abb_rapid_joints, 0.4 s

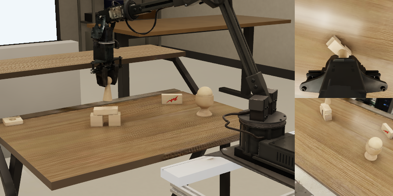R joints 23 25 -13 1 77 10, 372 153 113, 2 0 -100, 21 -98 0, 19. Camera -623 732 366, 79 -56 -25, -58 -82 -1
MoveAbsJ [23.0,25.0,-13.3,1.3,76.8,9.9], vmax, fine, tool0;
g_MoveTo 18.9;

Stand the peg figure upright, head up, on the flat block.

MoveAbsJ [24.2,27.5,-13.3,1.5,75.9,10.8], vmax, fine, tool0;
g_MoveTo 0.0;
